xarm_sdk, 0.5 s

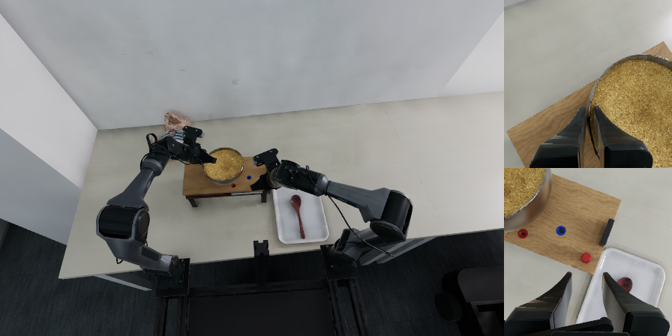R 235 -73 215, 42 13 -90, 31 -95 1, 32. L 360 147 205, 36 -41 -84, -50 -84 20, 8. Camera -185 5 1000, 52 -2 -86, -9 -100 -3
right.set_servo_cartesian([234.9, -73.3, 215.0, 179.2, -26.3, 18.4])
right.set_gripper_position(273)
left.set_servo_cartesian([359.8, 147.2, 204.5, 166.8, -30.9, -24.1])
left.set_gripper_position(68)

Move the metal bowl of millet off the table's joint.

right.set_gripper_position(271)
left.set_servo_cartesian([364.1, 144.6, 224.7, 166.4, -33.1, -23.6])
left.set_gripper_position(0)
